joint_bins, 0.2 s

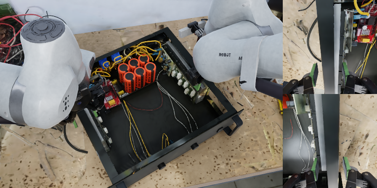R joints -1 20 11 -119 -6 138 -5, 578 -234 104, -1 0 -100, 33 -94 0, 54. L joints -10 15 -11 -125 4 139 -43, 522 129 115, 0 0 -100, 34 -94 0, 53. Camera 204 30 771, 48 -9 -87, -19 -98 0

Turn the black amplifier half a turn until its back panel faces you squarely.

128 128 128 128 127 128 129 41 128 129 128 129 128 128 128 41
